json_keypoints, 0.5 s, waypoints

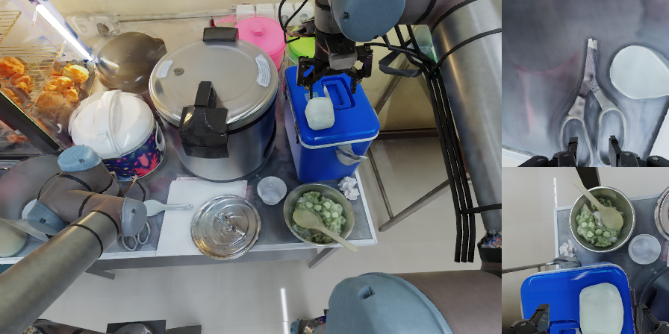R 516 -232 424, -4 -19 -98, 8 98 -19, 87. L 339 346 70, -23 -3 -97, 28 -96 -4, 34. Camera 76 -23 874, 49 -2 -87, -6 -100 -1
{"right": {"points": [520.1, -209.5, 541.5, 511.3, -284.5, 433.9, 520.0, -179.4, 413.5]}, "left": {"points": [366.6, 349.0, 186.8, 346.2, 319.9, 69.1, 331.5, 371.5, 71.2]}}

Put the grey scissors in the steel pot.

{"right": {"points": [520.2, -209.5, 541.8, 511.4, -284.6, 434.2, 519.9, -179.4, 413.8]}, "left": {"points": [357.8, 348.5, 151.5, 332.8, 334.4, 34.6, 327.3, 353.6, 35.2]}}
